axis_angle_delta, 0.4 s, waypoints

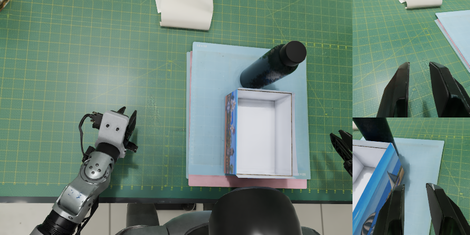R 216 -315 154, 81 34 -49, 28 -94 -18, 21. L 254 169 110, 81 -36 -47, -34 -93 13, 20. Camera 146 179 858, 13 -15 -98, 2 -99 16

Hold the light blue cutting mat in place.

right position: 8.9 -3.0 -8.5; rotation: 0.16 0.91 -0.37 14.8; gripper: 2.1
left position: 6.3 -11.0 -5.5; rotation: -0.18 0.98 -0.10 12.4; gripper: 2.0
